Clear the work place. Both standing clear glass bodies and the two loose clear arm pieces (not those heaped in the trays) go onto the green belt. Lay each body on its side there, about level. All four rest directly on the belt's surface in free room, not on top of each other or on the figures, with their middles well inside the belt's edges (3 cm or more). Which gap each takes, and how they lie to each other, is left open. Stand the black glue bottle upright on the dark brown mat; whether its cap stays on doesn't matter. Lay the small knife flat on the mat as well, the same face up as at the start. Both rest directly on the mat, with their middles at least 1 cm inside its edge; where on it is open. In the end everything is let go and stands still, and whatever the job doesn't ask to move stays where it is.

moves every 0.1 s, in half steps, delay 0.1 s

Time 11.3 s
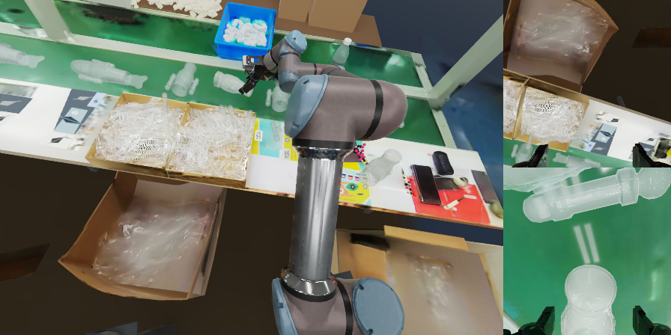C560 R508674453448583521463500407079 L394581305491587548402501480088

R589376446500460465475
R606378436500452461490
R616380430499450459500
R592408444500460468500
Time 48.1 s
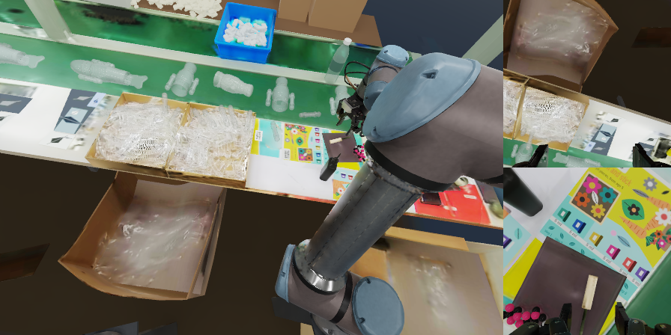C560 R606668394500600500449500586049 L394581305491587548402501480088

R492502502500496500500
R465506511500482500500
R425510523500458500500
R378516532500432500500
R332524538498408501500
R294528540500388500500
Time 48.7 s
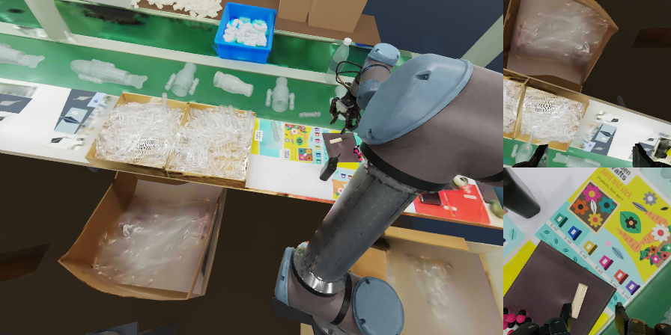C560 R599668397500600501437500578049 L394581305491587548402501480088

R266530535500376500500
R252532525500370500500
R253532513499372498500
R269530501499380498500
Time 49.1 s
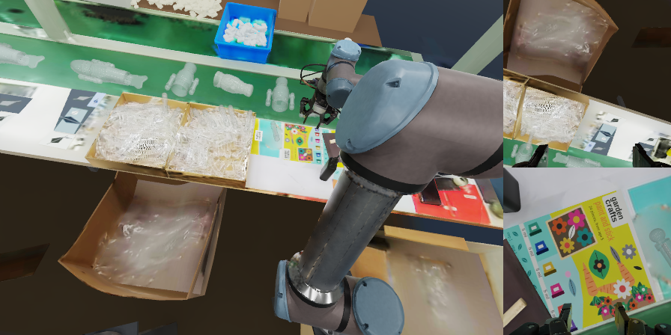C560 R572671401500600501408500538049 L394581305491587548402501480088

R301526493499398498500
R349520491500422500500
R401516493498448501500
R441510495498470501500
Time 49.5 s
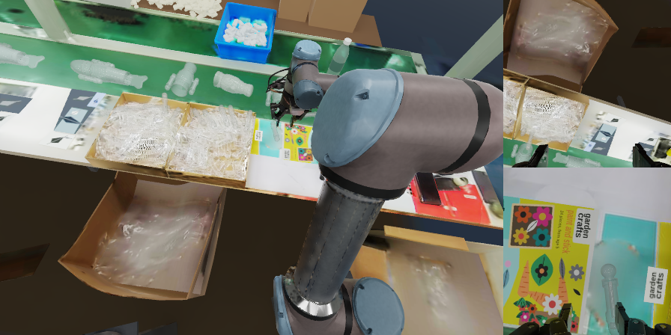C560 R548674401500600500400500495049 L394581305491587548402501480088

R470508497498484501500
R485506497498492501500
R495506499
R497504499
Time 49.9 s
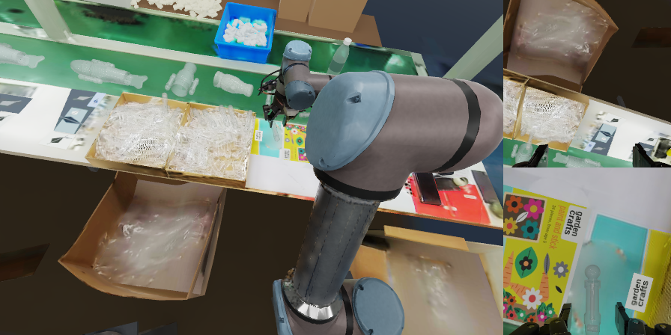C560 R542675401500600500401500485049 L394581305491587548402501480088

R499504498
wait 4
R502510499
R503520501
R503528501
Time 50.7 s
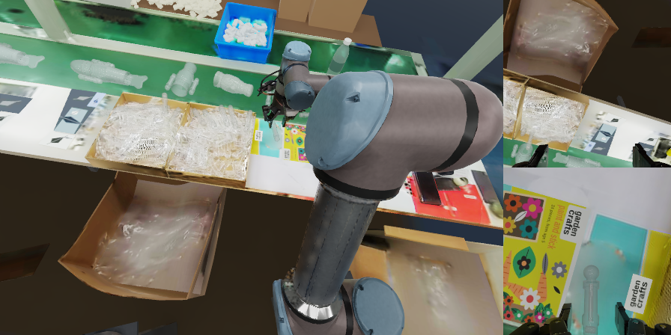C560 R542675401500600500401500485049 L394581305491587548402501480088

R503534501
R501538502
R501540502
R500538500
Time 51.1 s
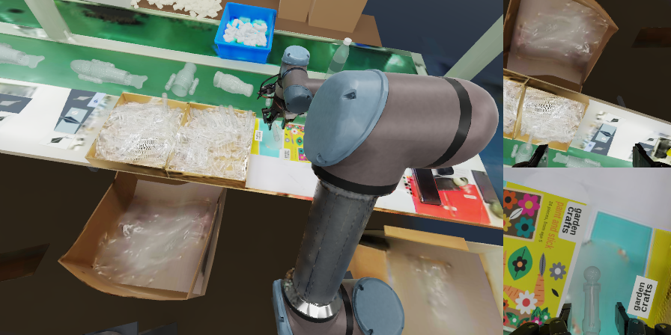C560 R542679401500600500401500485049 L394581305491587548402501480088

R500534500
R502526499
R500520500
R500514500502502499460
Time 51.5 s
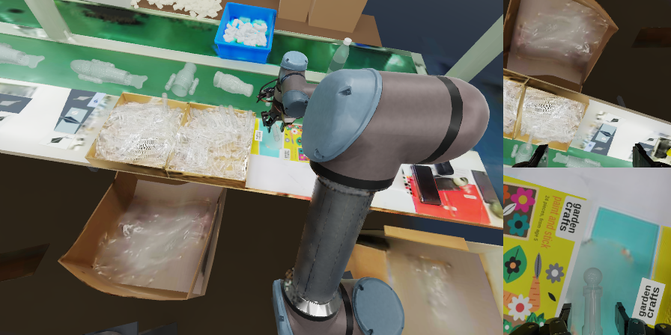C560 R542683401500600500401500485049 L394581305491587548402501480088

R500508500502502499460
R500506500502500499460
R500502500
R500502500500500500460
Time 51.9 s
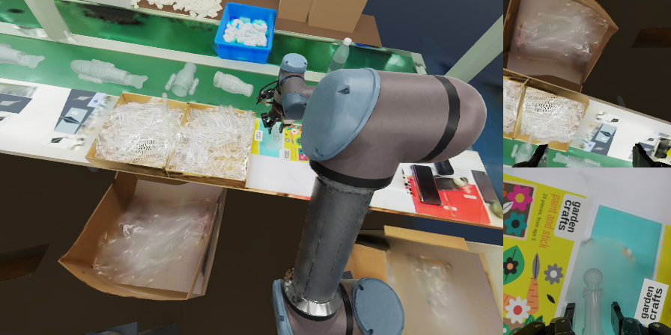C560 R542685401500600500401500485034 L394581305491587548402501480088

R500500500500500500473
R503486501500500500478
R504470502500500500478
R512438512500504500478
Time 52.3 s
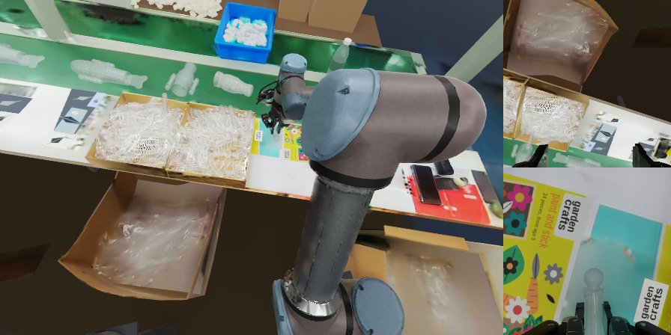C560 R542685401500600500401500485022 L394581305491587548402501480088

R519406524500508500490
R534378543500514500490
R544358555500516500490
R555346565500518500490
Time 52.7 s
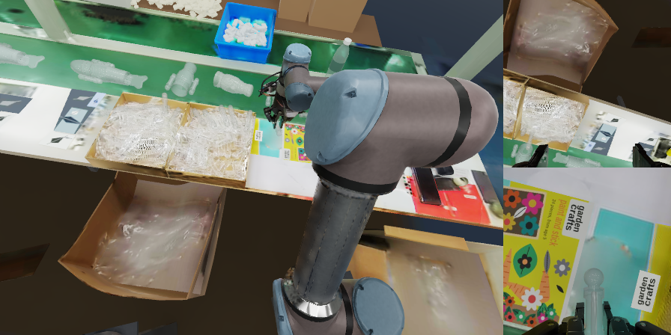C560 R543678402500600500401500487022 L394581305491587548402501480088

R545376553500514500490
R547374556500516500490
R544382551502516499490
R545384553502516499490
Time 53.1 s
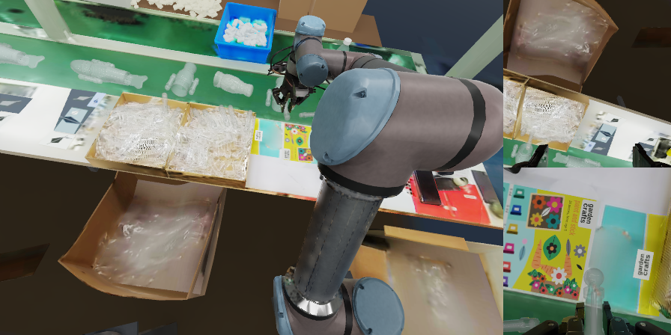C560 R550660410500600499400500494022 L394581305491587548402501480088

R535410540502512499490
R525436527501508502490
R514460515
R507478508
